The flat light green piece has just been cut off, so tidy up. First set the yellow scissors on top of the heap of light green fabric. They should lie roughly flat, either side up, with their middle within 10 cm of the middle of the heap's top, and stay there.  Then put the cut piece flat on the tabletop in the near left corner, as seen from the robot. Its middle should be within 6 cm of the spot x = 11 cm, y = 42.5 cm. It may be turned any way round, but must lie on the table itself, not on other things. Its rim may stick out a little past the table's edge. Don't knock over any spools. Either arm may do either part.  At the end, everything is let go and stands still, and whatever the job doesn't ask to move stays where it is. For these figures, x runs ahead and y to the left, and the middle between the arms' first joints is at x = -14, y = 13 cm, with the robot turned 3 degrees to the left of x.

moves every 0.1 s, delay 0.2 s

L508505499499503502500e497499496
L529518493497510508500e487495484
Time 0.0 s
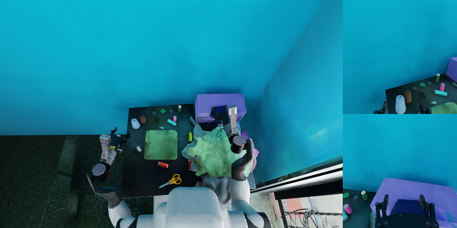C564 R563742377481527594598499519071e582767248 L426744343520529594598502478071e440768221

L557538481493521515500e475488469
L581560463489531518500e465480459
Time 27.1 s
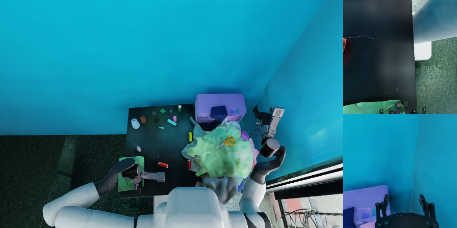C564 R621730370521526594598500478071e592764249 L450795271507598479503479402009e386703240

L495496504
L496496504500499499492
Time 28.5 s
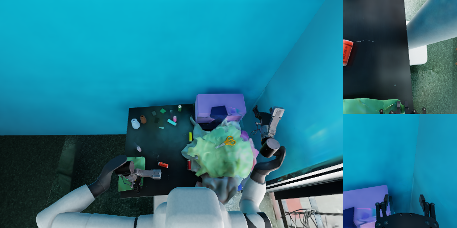C564 R621730370521526594598500478071e592764249 L449787271516596476501476403009e385700234

L500495502500499498492
L500494503500499498492
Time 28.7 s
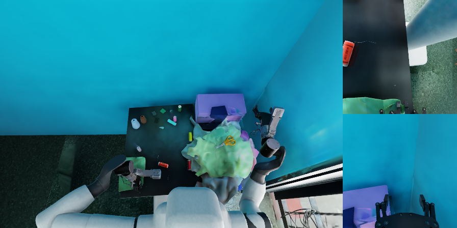C564 R621730370521526594598500478071e592764249 L450786271518596476501476403009e385700233

L499496502
L500497503
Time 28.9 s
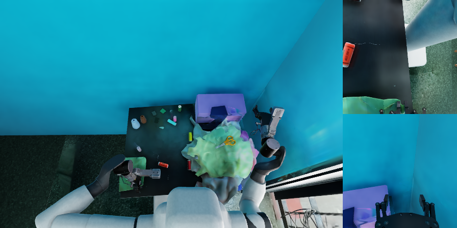C564 R621730370521526594598500478071e592764249 L450785271519595476500475403009e385700233

L502496502500499499493
L503495502
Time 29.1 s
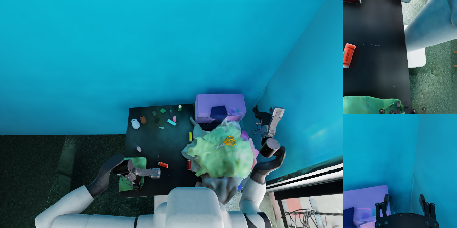C564 R621730370521526594598500478071e592764249 L450784272520595476500475403009e385700233

L501497502500499499493
L502498502
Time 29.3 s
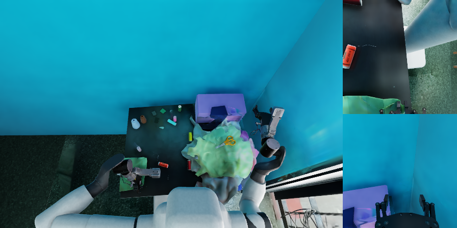C564 R621730370521526594598500478071e592764249 L451784272521595475500475403009e385699233

L503498502e501495506
L505498503e501494508
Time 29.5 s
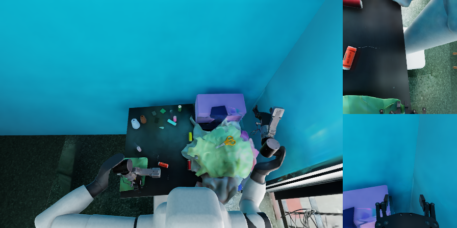C564 R621730370521526594598500478071e592764249 L452783271522594475500474403009e385699233

L502499503
L502500503
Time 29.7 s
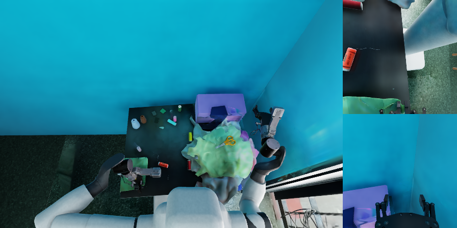C564 R621730370521526594598500478071e592764249 L453782271523594475501474403009e385699233

L504500502
L506500501
